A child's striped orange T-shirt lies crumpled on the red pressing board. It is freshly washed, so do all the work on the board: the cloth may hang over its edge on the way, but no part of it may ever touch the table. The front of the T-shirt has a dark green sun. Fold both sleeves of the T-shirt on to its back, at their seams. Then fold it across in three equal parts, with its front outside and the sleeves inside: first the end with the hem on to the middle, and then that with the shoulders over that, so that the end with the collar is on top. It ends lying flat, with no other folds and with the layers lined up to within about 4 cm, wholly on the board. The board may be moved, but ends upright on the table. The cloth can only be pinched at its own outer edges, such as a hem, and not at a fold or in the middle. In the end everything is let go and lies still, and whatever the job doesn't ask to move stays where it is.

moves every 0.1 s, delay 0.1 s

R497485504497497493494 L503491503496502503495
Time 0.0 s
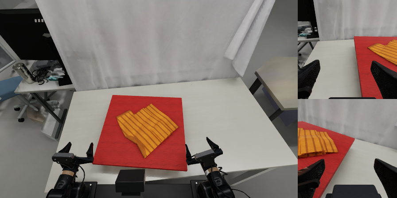C551 R552676322482522596595478522100 L411674321502522598600505497100

R495470508494495486494 L505482507491504505495
R492458513493492481492 L508475511488506507493
R491455517492491478495 L510473513487507508495
R489461520492490478492 L510477515487507509493
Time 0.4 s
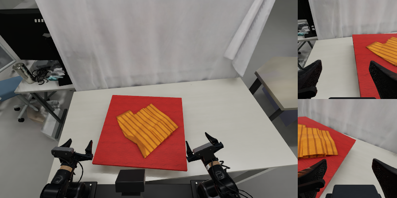C551 R549665326480532593589466531090 L413667324506532594599509491091

R488465523492490478494 L510480517487507509495
R492477517494492484500 L507487512491505507500
R490480519494491485494 L508489514491506506495
R487479523493490485495 L510489517490507507495
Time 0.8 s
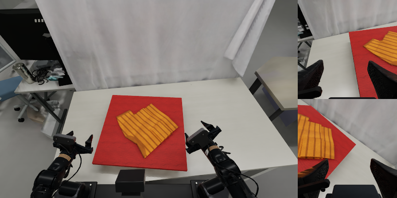C551 R546656331479542588577452541083 L415661328508543590597516484086

R488483519495491488500 L509490514492506505500
R486484522495491488494 L510491516492506504500
R484485526493490486494 L511492520490506505500
R487488521494492489500 L509494517492505504500
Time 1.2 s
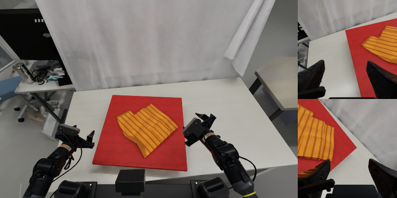C551 R542650338477551583564444552076 L418658333511552585595520475082

R484489524495490488495 L511495518492506504492
R481491528494488487495 L514496521491508505492
R483493524495490490500 L513497518492507504500
R481495525495489489494 L514499519492507504495
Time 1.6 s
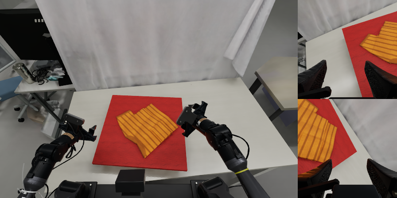C551 R537647347476560576549440563070 L421656340513560579592523467075

R478498528494487488495 L516501522491508504495
R481497523496489490500 L514501519492507503500
R479502525495488490494 L516503520492507504495
R477504527495487489494 L518505522491508504495
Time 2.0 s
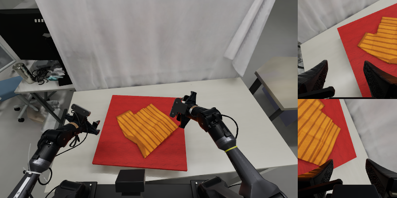C551 R530646356475567570533439572064 L425656346516568572588524458069

R479504524495488491500 L515504519493507503500
R478508524495487491495 L515507520493508504500
R475511526495486490495 L518509521491508504500
R478510523496488492500 L517507519492507503500
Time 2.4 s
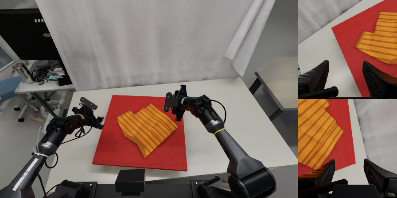C551 R523648365474574562516440578057 L429659354517575564583524450066

R477513522496487491495 L518510519492508503492
R475516523495485491495 L519514520492509503492
R477515521495486492500 L518513518493508503500
R477519520495486492495 L519515518493508503495
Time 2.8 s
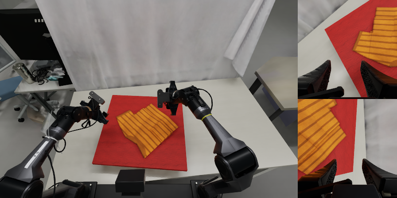C551 R515654374473580553495444583051 L435663361519581555577523440058

R476521520495485492495 L520516518492509503495
R477520518496486493500 L519516517493508503500
R476524517496485493495 L519519516492509503500
R475526517496485493495 L520521516492509502500
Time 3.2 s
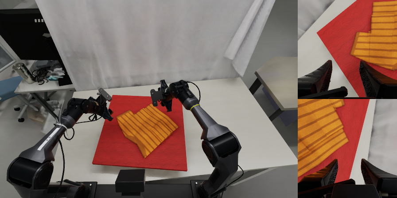C551 R508662381472585544477449583044 L440668368520586547570521432054

R477525515496486494500 L519519515493508502500
R477528513495485494495 L520521514493508502492
R477529512495484495495 L520522514493509502492
R478528510496485495500 L519522512493508502500
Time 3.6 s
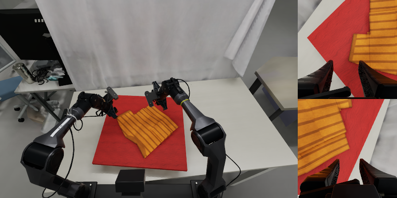C551 R501670386472589537463455581039 L444674373521589540565518426048

R485519506497489497500 L515516507494506501500
R487515504498491497495 L513513505495505501500
R488513504498492498495 L512512505496505500500
R489513504498493498500 L512512505496505500500
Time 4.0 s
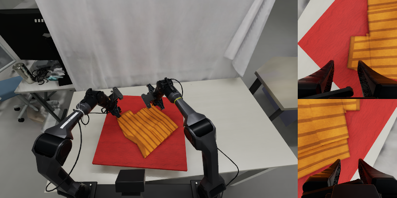C551 R496678388472591530451459577034 L448680376522592533559515421046

R490513502498493498500 L511511504496504500500
R491511501498494498500 L509508502497504500500
R492508500498495499500 L508507501497503500500
R493507500498496499500 L508506501497503500500
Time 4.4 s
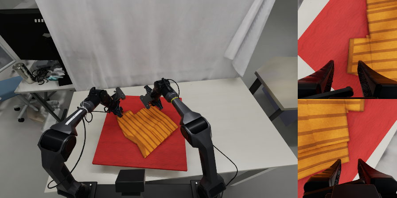C551 R494683390472592527445462574033 L450683378522593530556513418046

R494506500498496499500 L508506501497503500500
R494506501498496499500 L508506501498503500500
R494505500499496499500 L508506501498502500500
R495503499499497500500 L507504500
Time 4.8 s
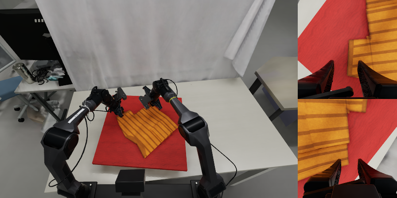C551 R492685391472593525442463573033 L451685379522594528554512417046

R497501498 L505502499
R498500499 L504501498
R498499499 L504500499
R498499498 L504500499
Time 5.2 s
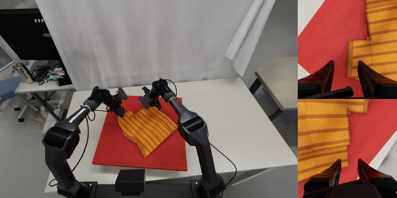C551 R492686390472593524441463572033 L452686379522594527554512417046

R498500499 L504500498
L503501498
L502501499
hold
